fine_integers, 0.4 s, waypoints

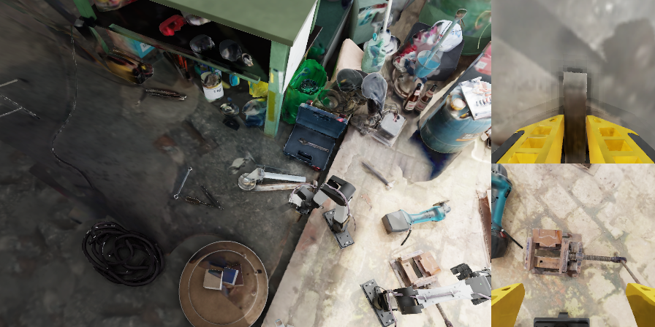R 271 -242 374, 44 0 -90, 3 -100 1, 94. L -120 407 -20, -21 22 -95, 72 70 0, 19. Camera -633 -22 1775, 17 41 -90, 93 -38 0
27134,-24211,37373,30535,433,7122,9400,-11982,40730,-2038,-11112,-26297,-1732,1879

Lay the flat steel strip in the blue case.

27137,-24210,37399,30533,430,7139,9400,-11982,40730,-38,-11220,-26359,-1537,0
